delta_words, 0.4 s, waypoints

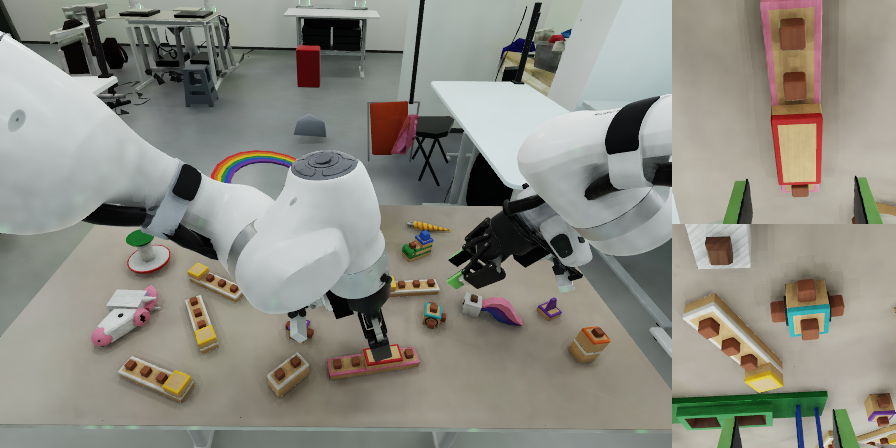R 225 462 459, -51 85 14, -27 -1 -96, 54. L 83 504 346, 25 97 5, -17 -1 98, 53. Camera 584, 1 61 79, 100 -2 0

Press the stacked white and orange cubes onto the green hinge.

R right 0 open 1 L left 4 up 6 near 1 tipaway 0 close 1
